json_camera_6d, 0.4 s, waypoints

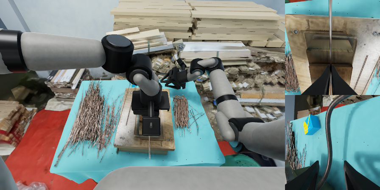R 113 -62 718, -70 20 68, 68 46 57, 37. L 22 74 453, 0 70 72, -100 -2 1, 3. Base. Camera 530, 0 -70 -71
{"right": {"position": [0.113, -0.062, 0.718], "rotation": [0.200, -0.868, 0.454, 0.684, 0.456, 0.570], "gripper": 0.037}, "left": {"position": [0.022, 0.074, 0.453], "rotation": [-0.021, 0.716, -0.698, -1.000, -0.015, 0.014], "gripper": 0.003}, "base": [0.000, 0.000, 0.000]}

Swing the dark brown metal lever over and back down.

{"right": {"position": [0.094, -0.054, 0.739], "rotation": [0.192, -0.867, 0.459, 0.687, 0.453, 0.569], "gripper": 0.036}, "left": {"position": [0.022, 0.074, 0.453], "rotation": [-0.021, 0.716, -0.698, -1.000, -0.015, 0.015], "gripper": 0.000}, "base": [0.000, 0.000, 0.000]}
